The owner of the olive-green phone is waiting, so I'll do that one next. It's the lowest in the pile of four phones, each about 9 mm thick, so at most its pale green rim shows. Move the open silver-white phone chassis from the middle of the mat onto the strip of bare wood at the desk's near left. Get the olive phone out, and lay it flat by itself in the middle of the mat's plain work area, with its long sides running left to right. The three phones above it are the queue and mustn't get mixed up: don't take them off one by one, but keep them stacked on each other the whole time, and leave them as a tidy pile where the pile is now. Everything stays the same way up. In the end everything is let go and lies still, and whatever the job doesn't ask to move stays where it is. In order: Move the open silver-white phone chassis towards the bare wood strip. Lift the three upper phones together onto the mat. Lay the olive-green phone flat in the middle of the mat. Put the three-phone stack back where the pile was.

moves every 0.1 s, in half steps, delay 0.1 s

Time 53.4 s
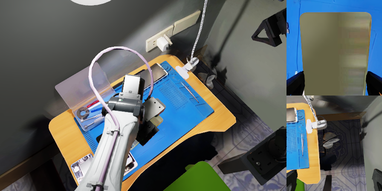C565 R579606346476588542585499553090 L494665298516597516568501427073

L531496509504514491490
L531496509504514491490
L532494512504514491490
L529496514504512491490
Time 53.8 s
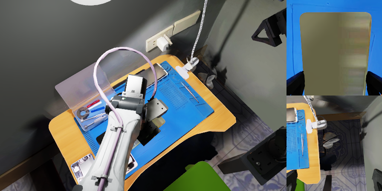C565 R579606346476588542585499553090 L496667298516598514564500423073

L528496516506510492490
L526492511506508492490
L524486510507506490490
L522484509507506490490
